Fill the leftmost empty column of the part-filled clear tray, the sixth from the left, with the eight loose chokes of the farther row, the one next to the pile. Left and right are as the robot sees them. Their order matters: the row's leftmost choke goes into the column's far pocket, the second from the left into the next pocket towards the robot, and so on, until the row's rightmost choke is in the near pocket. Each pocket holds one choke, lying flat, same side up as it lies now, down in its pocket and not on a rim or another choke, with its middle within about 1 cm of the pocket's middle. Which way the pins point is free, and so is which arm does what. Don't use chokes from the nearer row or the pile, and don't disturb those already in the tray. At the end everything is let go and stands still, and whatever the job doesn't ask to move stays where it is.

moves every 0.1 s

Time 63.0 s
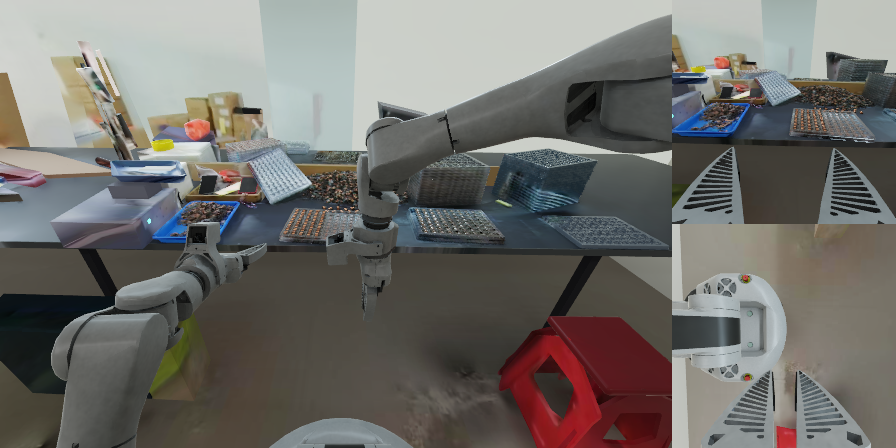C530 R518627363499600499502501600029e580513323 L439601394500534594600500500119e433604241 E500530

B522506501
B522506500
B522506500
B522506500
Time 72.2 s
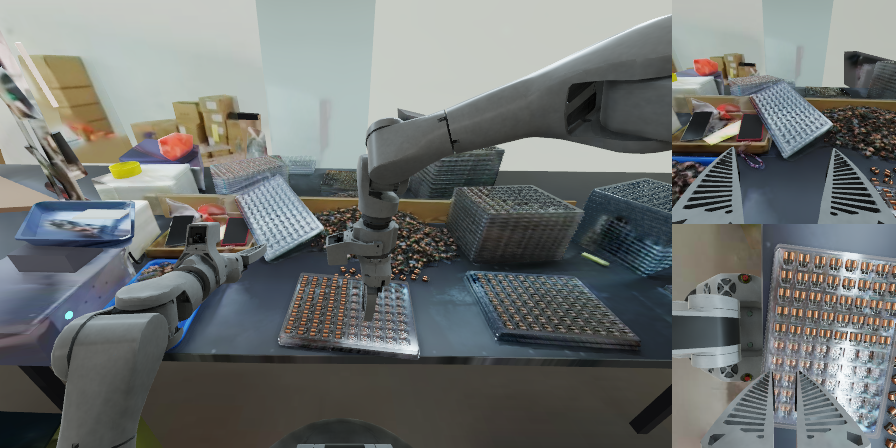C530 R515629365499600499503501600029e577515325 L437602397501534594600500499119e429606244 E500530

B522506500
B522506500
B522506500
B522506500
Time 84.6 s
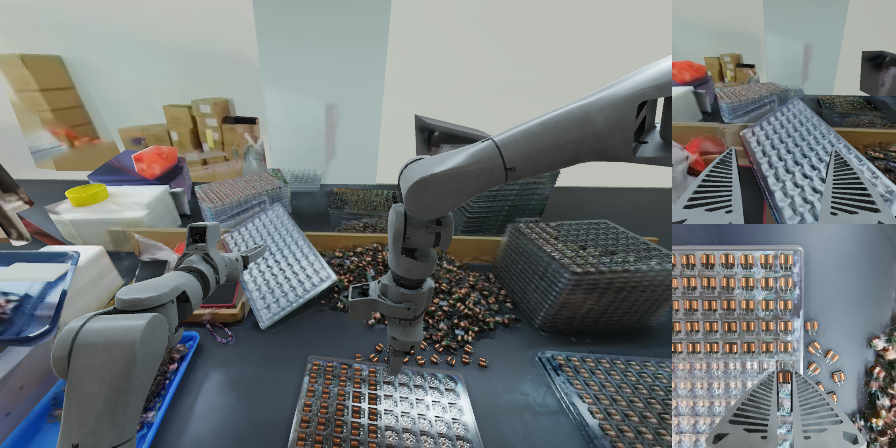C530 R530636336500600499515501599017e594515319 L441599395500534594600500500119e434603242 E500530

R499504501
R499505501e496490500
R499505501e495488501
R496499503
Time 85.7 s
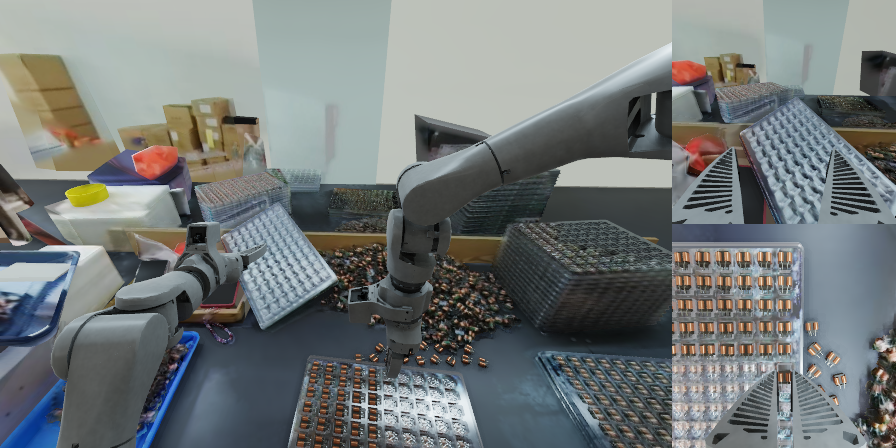C530 R530638336500600499515501599017e593512319 L441599395500534594600500500119e434603242 E500530

R498500501
Re498493500
R499501500e498492500
R499500501
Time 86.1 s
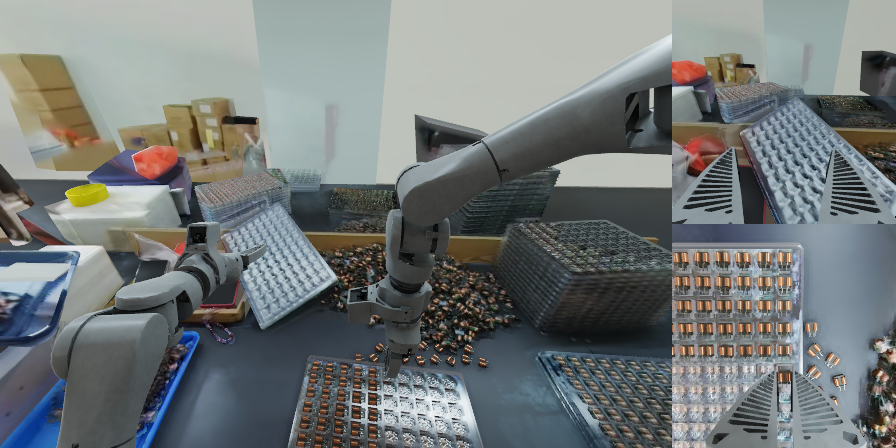C530 R530639337500600499515501599017e592511319 L441599395500534594600500500119e434603242 E500530

R499502500
R499503500
R500504500
R500504500
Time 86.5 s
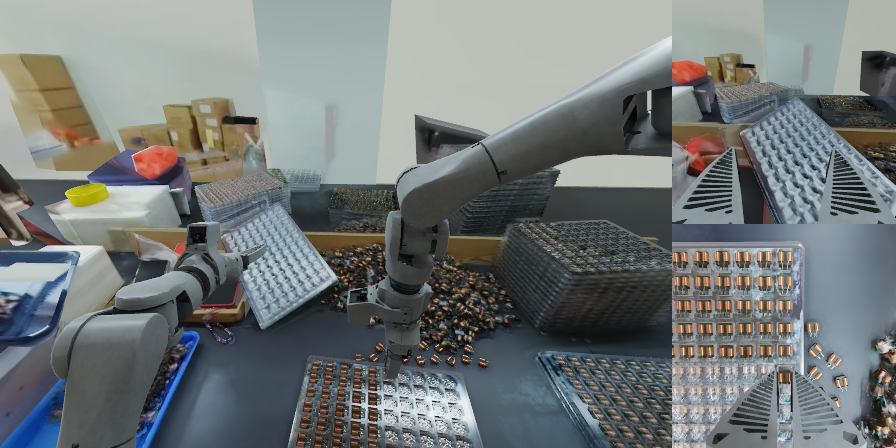C530 R530639336500600499515501599017e592511319 L441599395500534594600500500119e434603242 E500530

R500503501
R500502501
R499502501
R499502501
hold
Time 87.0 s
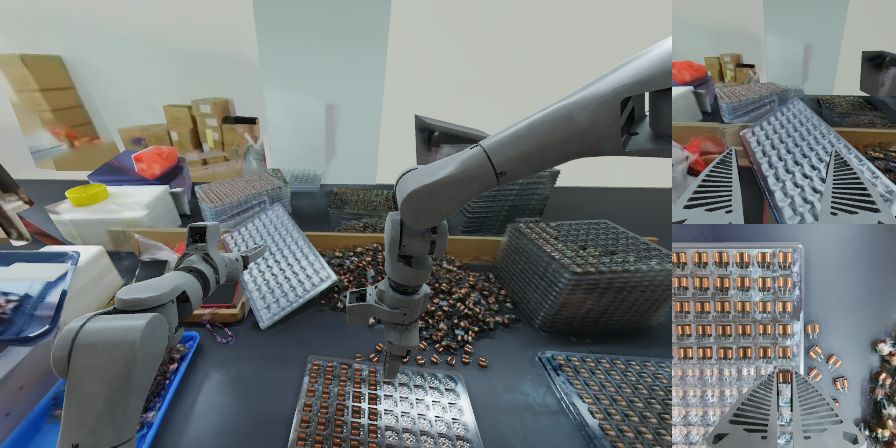C530 R529640337500600499515501599017e591512319 L441599395500534594600500500119e434603242 E500530

hold
hold
hold
hold
R501500501500500501508
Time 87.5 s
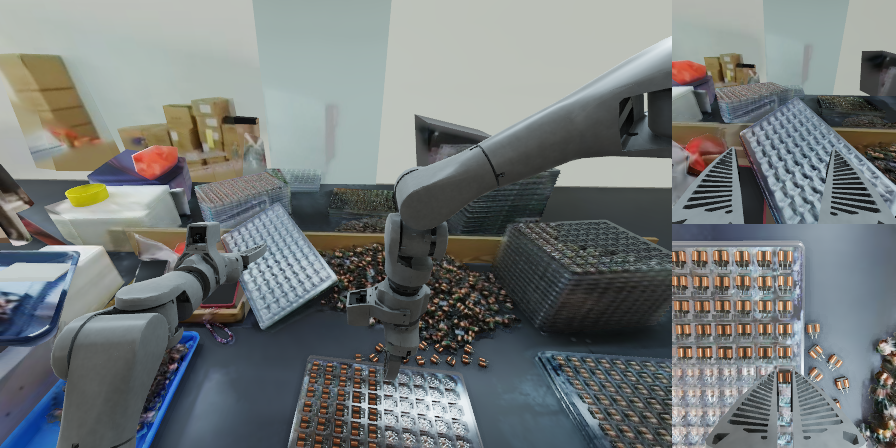C530 R529640337499600499515501599018e591512319 L441599395500534594600500500119e434603242 E500530

R501500500500500501508
R500499498499500500505
hold
hold
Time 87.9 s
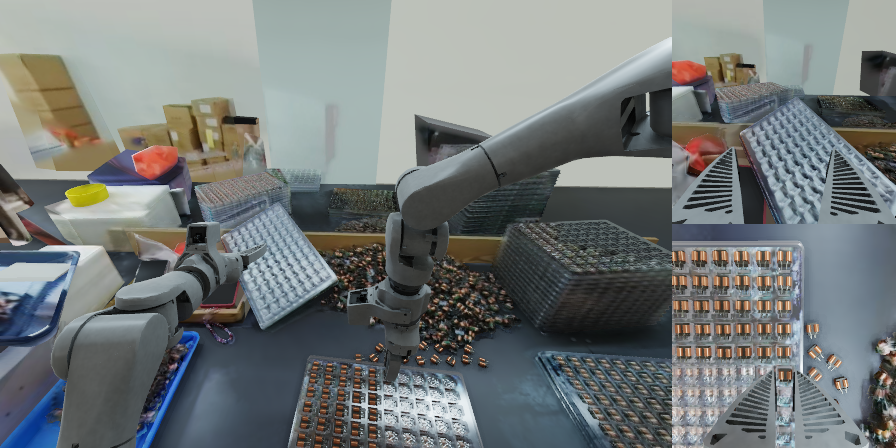C530 R529640337499600499514501599023e592512319 L441599395500534594600500500119e434603242 E500530

hold
R500495499
R500490500
R499489503500496500510
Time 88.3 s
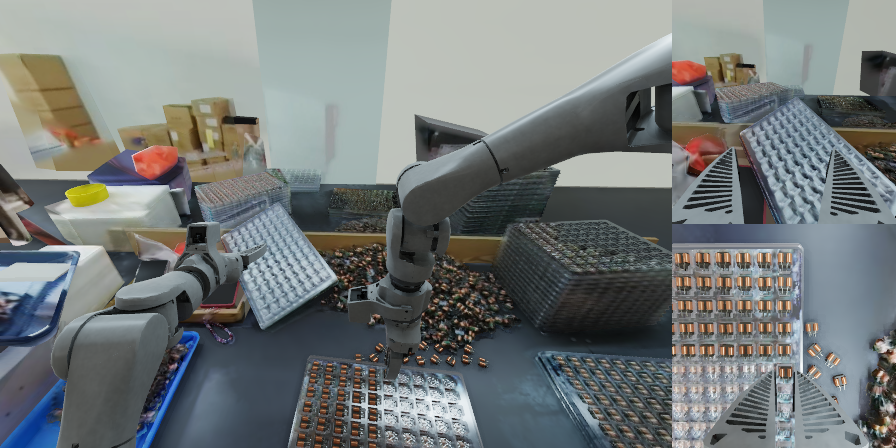C530 R530638337499600498514502599025e592510319 L441599395500534594600500500119e434603242 E500530

R499491506501493500510
R499494509501489500506
R498497510500486501500
R499499511500484501500
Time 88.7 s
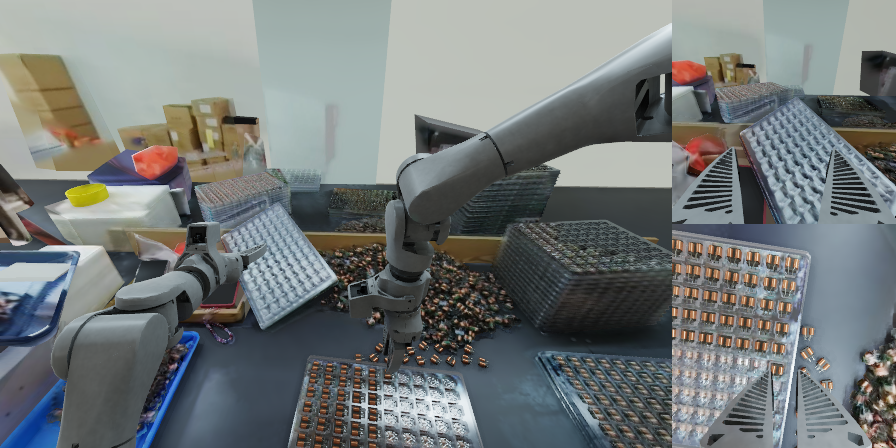C530 R530636341499600499497501600031e592507318 L441599395500534594600500500119e434603242 E500530

R498499512500483500500
R498499512500483500500
R498499513500483500500
R498499513500482500500
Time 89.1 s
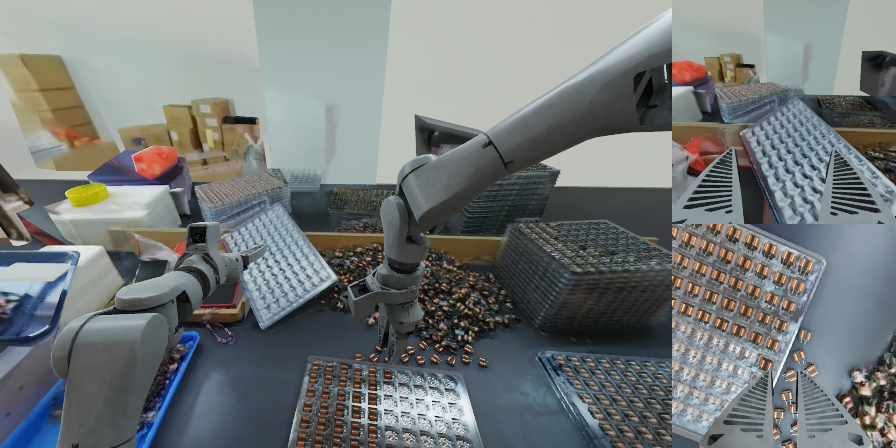C530 R530636345500600499472501596031e591504318 L441599395500534594600500500119e434603242 E500530

R498499514500482500500
R498500513500483500500
R499500513500483500500e501501500
R499500513500482500500e502503500
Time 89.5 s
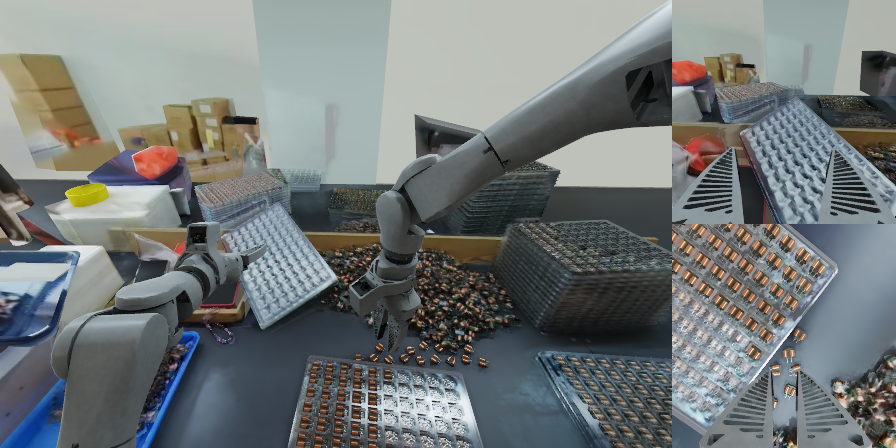C530 R529635351500600499448501586031e590502318 L441599395500534594600500500119e434603242 E500530

R499501511499483501500
R500506509499485500500
R500511508500487500500
R500514504499490500500
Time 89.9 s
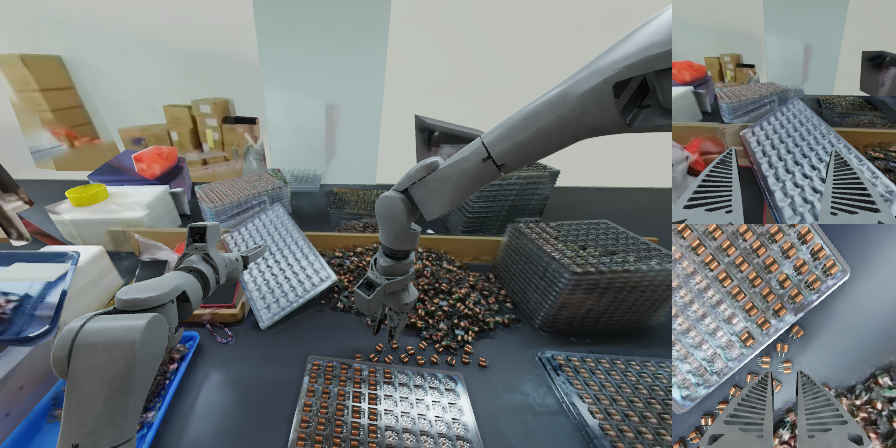C530 R529637356500600499432500573031e590504319 L441599395500534594600500500119e434603242 E500530

R501512501499494500500
R501509500499497500500
R500508500
R501508499
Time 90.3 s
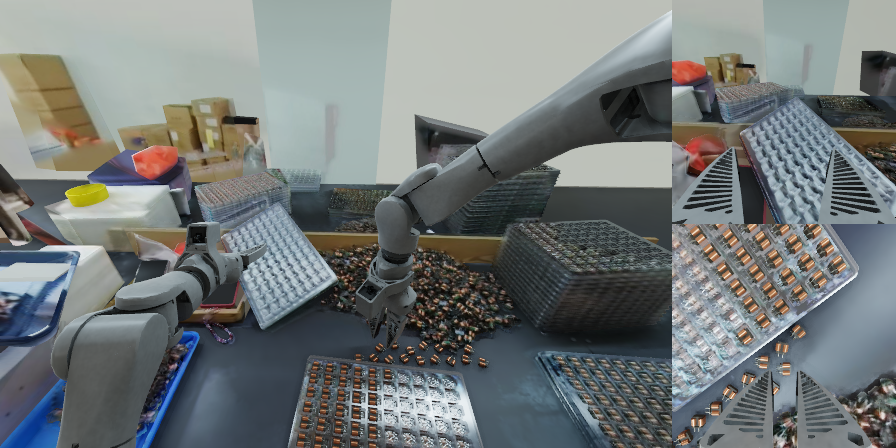C530 R529640356500600498429501571031e589506319 L441599395500534594600500500119e434603242 E500530

R501508499
R501507499
R501507499
R501508500
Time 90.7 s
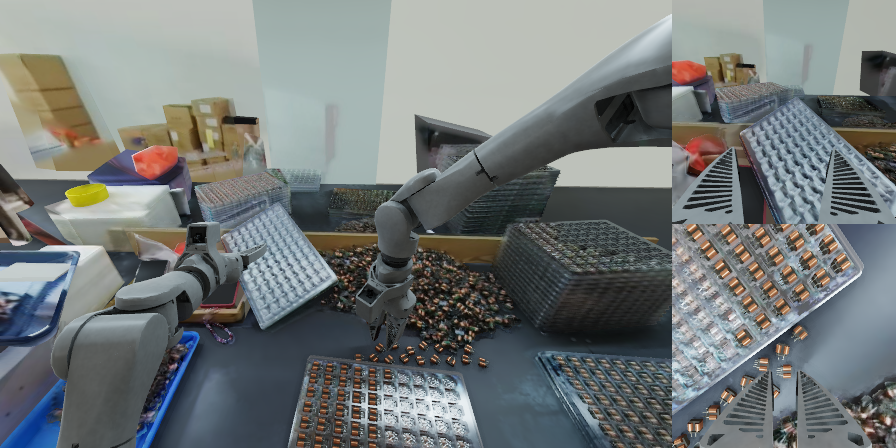C530 R529643356500600498429501571031e589508320 L441599395500534594600500500119e434603242 E500530

R501506500
R501504499
R501502500
R501502500
R501502500
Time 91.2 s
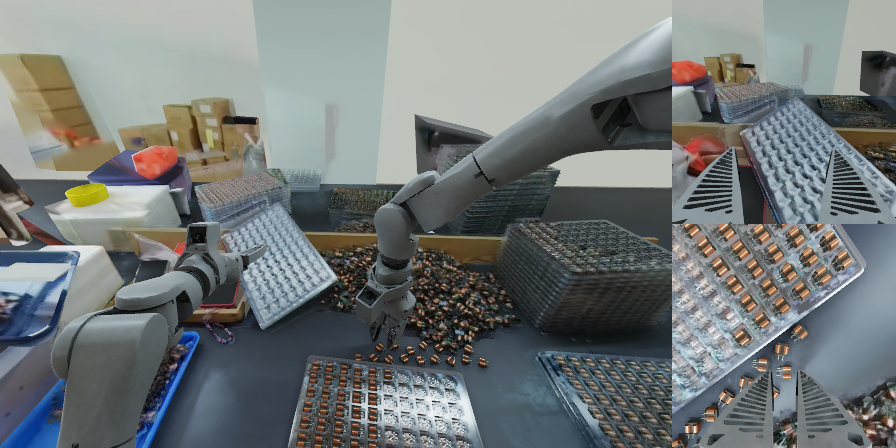C530 R529643356500600498429501571031e589508320 L441599395500534594600500500119e434603242 E500530

R501502499
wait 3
R499501500
R498501500
R498502501
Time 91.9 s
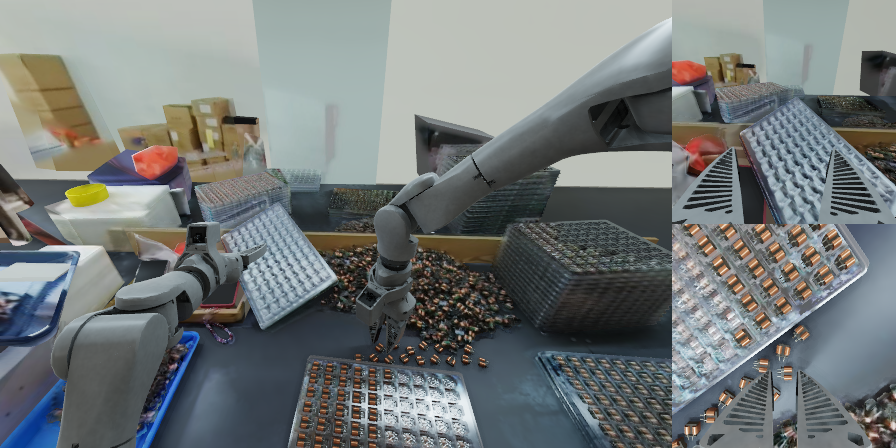C530 R529644356500600498429501570031e588509320 L441599395500534594600500500119e434603242 E500530

R498503501
R499504501
R499504501
R499503500
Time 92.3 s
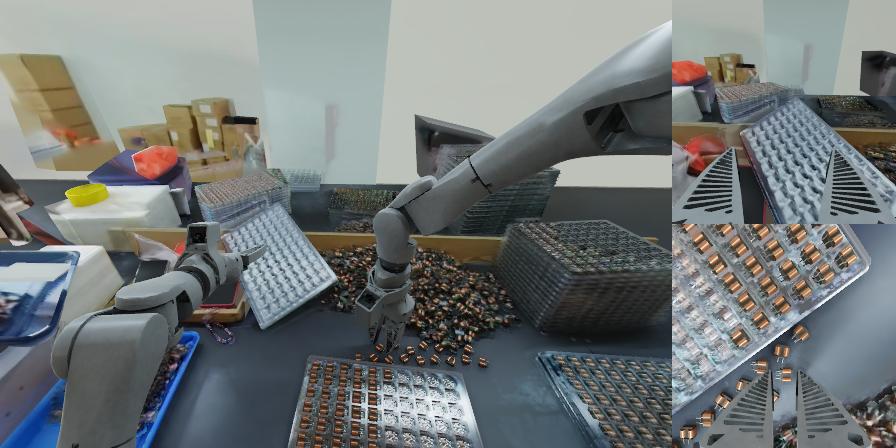C530 R529646356500600498429501570031e588510320 L441599395500534594600500500119e434603242 E500530

R499503500
R500503501
R501502501
R500501501501500499486
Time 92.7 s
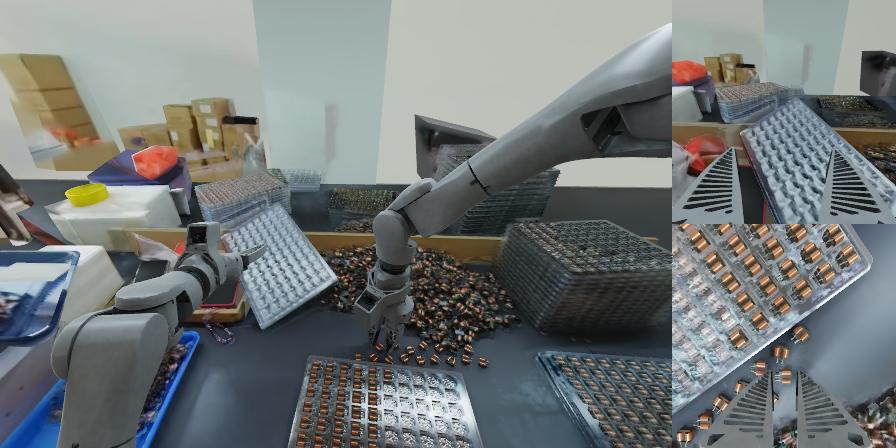C530 R529647356500600498429501570028e588510321 L441599395500534594600500500119e434603242 E500530

R500500500501500499486
R500500500500500500494
hold
hold
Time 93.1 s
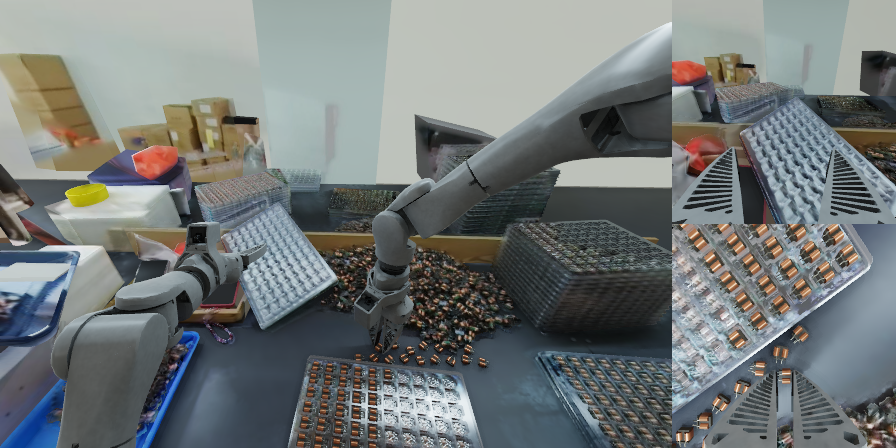C530 R528647356500600499429501570019e588510321 L441599395500534594600500500119e434603242 E500530

hold
R501492500
R501485500
R499477499500499500500
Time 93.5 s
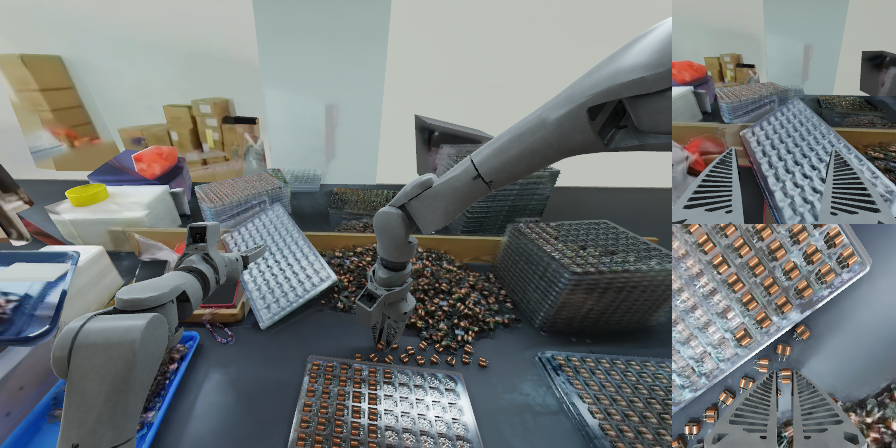C530 R530643356501600498429502570019e588508320 L441599395500534594600500500119e434603242 E500530

R498473498500498500500
R497475493501494501500
R497478489501491501500
R499485483500487501500
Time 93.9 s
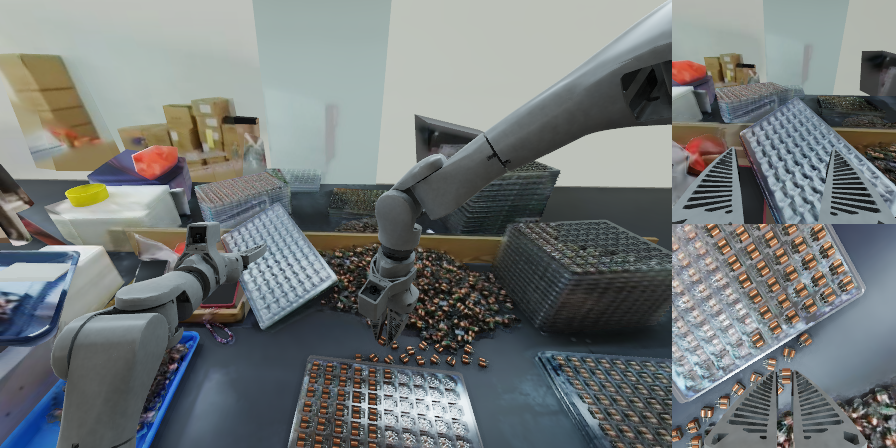C530 R529635352501600499422501562019e590501318 L441599395500534594600500500119e434603242 E500530

R501492479500485500500e510491493
R500496474500483500500e509493494
R499497472500481501500
R500498471500481501500
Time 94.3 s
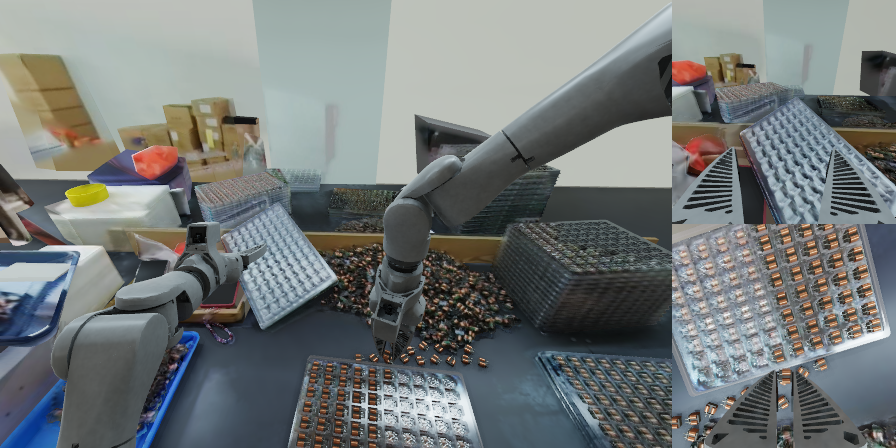C530 R530634341501600499409501541019e593498315 L441599395500534594600500500119e434603242 E500530

R500498473500482500500
R499498483500489500500
R499500486500491500500
R500502486500490500500
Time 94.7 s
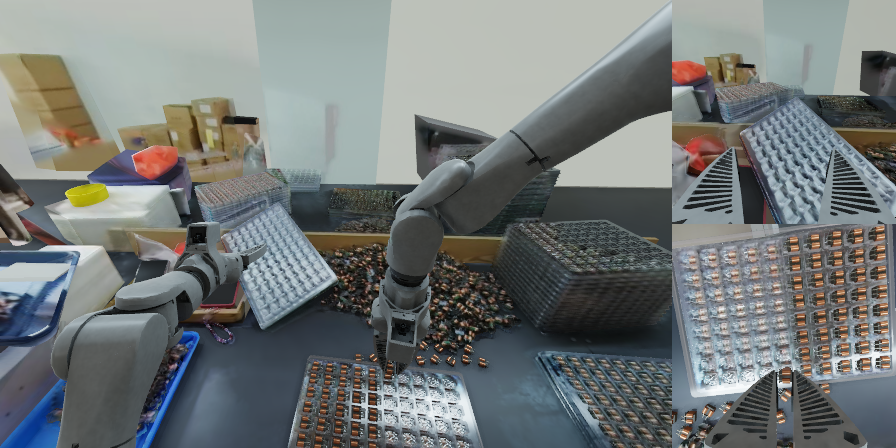C530 R530634334501600500403501524019e594495314 L441599395500534594600500500119e434603242 E500530

R500502487499492500500
R500502490499494501500
R499502492500494501500
R499501494500496500500
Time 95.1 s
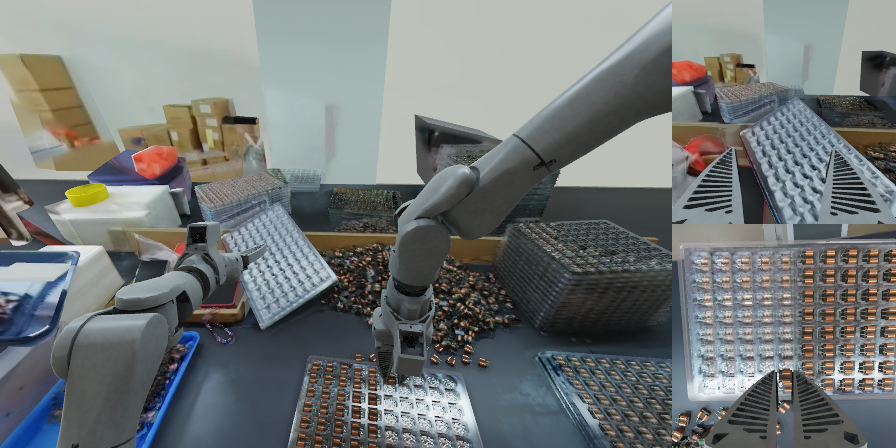C530 R530635330501600499401501515019e594495314 L441599395500534594600500500119e434603242 E500530

R500503498
R500505500
R500506499
R499506500
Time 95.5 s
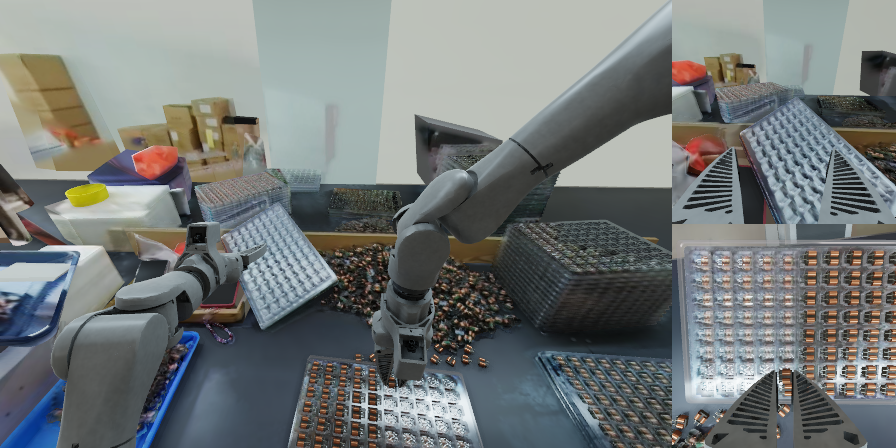C530 R530636329501600499401501514019e593496314 L441599395500534594600500500119e434603242 E500530

R499506501
R500506501e503507501
R500504500e503506501
hold
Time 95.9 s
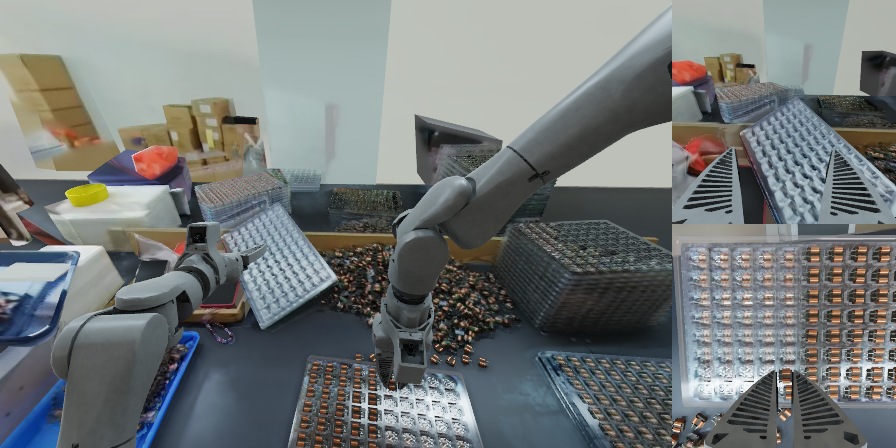C530 R530638329502600499401502514019e593498315 L441599395500534594600500500119e434603242 E500530

R498500501
hold
R498499501
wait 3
R498500501
